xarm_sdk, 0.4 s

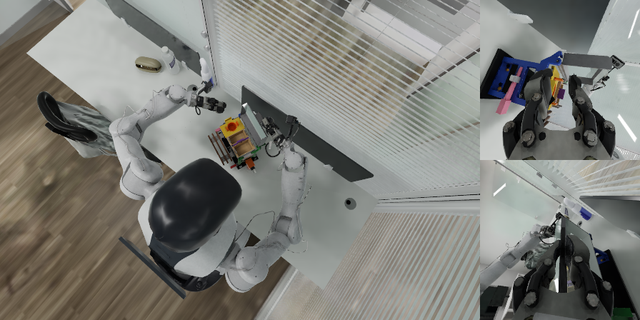R 546 74 314, 31 95 -5, 52 -21 -83, 7. L 504 309 212, 54 -78 -31, 19 -24 95, 24. Camera 139 -96 1312, 17 13 -98, 63 -77 1
right.set_servo_cartesian([545.7, 74.0, 314.2, -93.6, -33.8, -15.9])
right.set_gripper_position(50)
left.set_servo_cartesian([504.2, 309.4, 211.7, 108.0, 1.1, 34.8])
left.set_gripper_position(170)

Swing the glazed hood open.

right.set_servo_cartesian([554.4, 71.2, 308.0, -93.6, -29.3, -15.4])
right.set_gripper_position(0)
left.set_servo_cartesian([504.2, 309.2, 211.6, 108.1, 1.1, 34.8])
left.set_gripper_position(168)
